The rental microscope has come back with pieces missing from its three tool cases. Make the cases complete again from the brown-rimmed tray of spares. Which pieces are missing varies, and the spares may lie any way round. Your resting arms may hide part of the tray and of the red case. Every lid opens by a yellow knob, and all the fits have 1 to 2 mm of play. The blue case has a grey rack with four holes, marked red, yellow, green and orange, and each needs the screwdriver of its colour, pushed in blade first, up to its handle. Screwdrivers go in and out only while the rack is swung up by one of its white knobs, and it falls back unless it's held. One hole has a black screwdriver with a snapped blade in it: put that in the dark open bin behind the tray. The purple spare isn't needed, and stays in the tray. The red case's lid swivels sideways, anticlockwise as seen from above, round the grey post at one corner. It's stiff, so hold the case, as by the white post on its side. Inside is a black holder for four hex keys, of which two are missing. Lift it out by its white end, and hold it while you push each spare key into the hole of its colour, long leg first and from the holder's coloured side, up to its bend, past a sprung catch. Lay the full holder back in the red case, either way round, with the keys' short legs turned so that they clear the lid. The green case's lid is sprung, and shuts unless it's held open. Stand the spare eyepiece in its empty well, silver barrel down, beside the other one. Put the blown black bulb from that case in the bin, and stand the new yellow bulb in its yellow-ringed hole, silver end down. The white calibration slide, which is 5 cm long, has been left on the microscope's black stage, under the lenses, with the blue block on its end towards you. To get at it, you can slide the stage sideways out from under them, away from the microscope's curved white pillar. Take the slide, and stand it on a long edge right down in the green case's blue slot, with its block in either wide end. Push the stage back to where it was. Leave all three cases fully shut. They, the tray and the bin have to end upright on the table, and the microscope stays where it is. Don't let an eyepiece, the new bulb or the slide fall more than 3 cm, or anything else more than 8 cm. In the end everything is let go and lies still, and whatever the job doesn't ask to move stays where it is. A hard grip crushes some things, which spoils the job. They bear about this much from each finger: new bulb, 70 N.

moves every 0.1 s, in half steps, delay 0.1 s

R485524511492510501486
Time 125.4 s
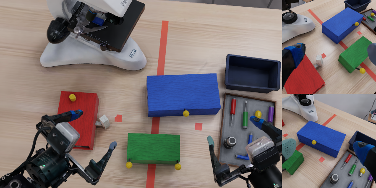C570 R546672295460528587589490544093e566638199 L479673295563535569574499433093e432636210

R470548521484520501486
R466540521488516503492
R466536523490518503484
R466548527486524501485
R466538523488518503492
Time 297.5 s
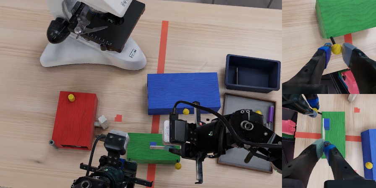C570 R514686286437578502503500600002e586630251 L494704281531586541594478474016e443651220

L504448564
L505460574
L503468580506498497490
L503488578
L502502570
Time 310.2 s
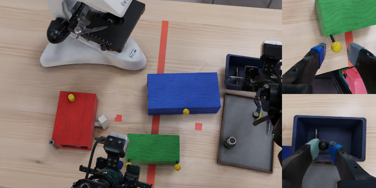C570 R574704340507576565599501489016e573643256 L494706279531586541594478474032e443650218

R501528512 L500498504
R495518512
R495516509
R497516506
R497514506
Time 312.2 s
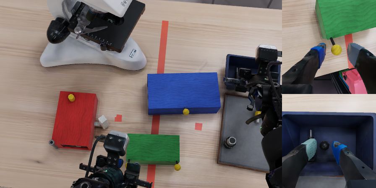C570 R575712343508577563599500487027e566643263 L494704280532585543594478473032e443650217

R507436463490500503500 L491452489511502485500
R521478444476502502500 L500466498516504478500
R524516434466504505500 L498480502518504476500
R520526434464504505500 L500486502518504472500
R518532432462504505500 L498490504518504472500
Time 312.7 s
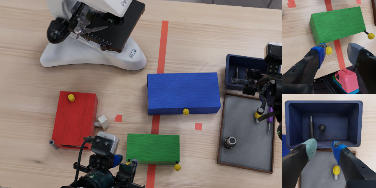C570 R576704333507587550599501485027e576641256 L494694281547570553588466467032e437644213

R516532434462504505500 L498492504518504474500
R515530438464504505500 L500494504518504476500
R513524449470504507500 L500496502514504479500
R509518461476502506500 L498500500509502483500
R506508481488502503500 L498496504512502481500
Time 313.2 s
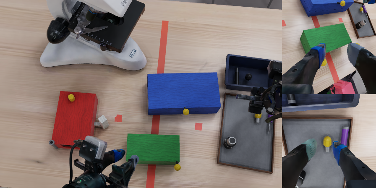C570 R579711317503598521598501482027e577640256 L495690283563548561577453457032e435641212

R500502496 L501490508518504474500
R496500500 L501490510520504472495
L501490510520504472495
L503492508518504474500
L505494506516504476500
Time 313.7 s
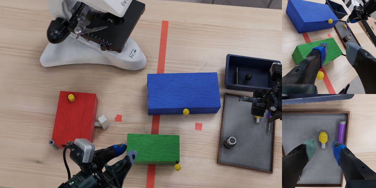C570 R580712316503598518598500482027e577640256 L496686286573520565564445446028e435644215

L504496504512502481500
L504496504511502483500e491512531
L505494506512504481500e487512539
L502496504512506483500
L500502502505502491500
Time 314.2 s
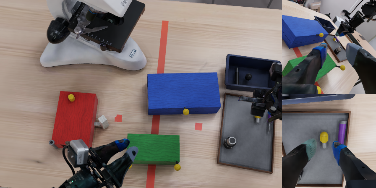C570 R580712316503598518598501481027e577640256 L497683288576497565552442437028e435647221

L500506498
L502502498
hold
hold
hold
hold
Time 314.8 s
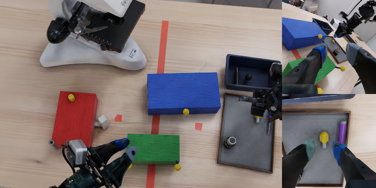C570 R580712316502598518598501481027e576640257 L497684288577495564550442436028e435648222

hold
R500514502
R500526502
R498530502
R495522507
R497516506502498498500
R499510506
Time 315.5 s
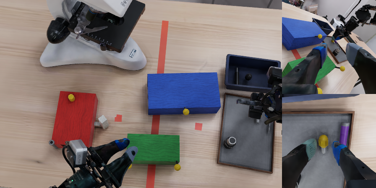C570 R580717316502598518598501481027e574641258 L497684288577495564550442436028e435648222

R500510504
R500512504
R498514504
R498512504
R498506504
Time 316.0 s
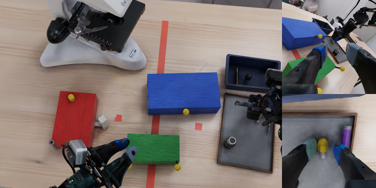C570 R580720316502598518598501482027e572642260 L497684288577495564550442436028e435648222

R498502504
R498502502500498500480
R498502500500498500480
R502502500500500498490
R502500500500500498493
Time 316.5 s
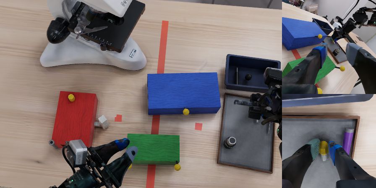C570 R579720317501598519598502483015e571642261 L497684288577495564550442436028e435648222

R502500500500500498493
R502500500500500498493
hold
hold
hold
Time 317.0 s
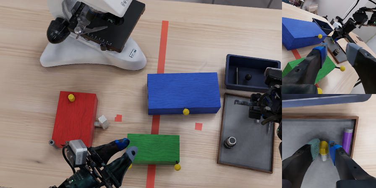C570 R579720317502598519598501482015e572641260 L497684288577495564550442436028e436648222

hold
R496472498500500502490 L517500514
R490444497502500504490 L535498529
R469440495513502511490 L528496524
R455454486517506514490 L511496511e488502523
R448472479513504515490 L500502502e478494524
R446474479514504517490
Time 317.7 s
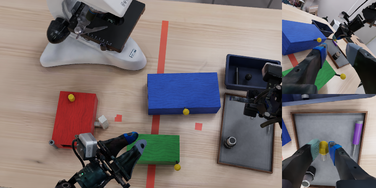C570 R571710316497596527598509481015e578641252 L502683292576495565550441437028e437650225

R440472481516506519490
R436472478518506518490
R434474476518506518490
R432474476516504521490 Le486496517
R432474476516504521490 Le484494520
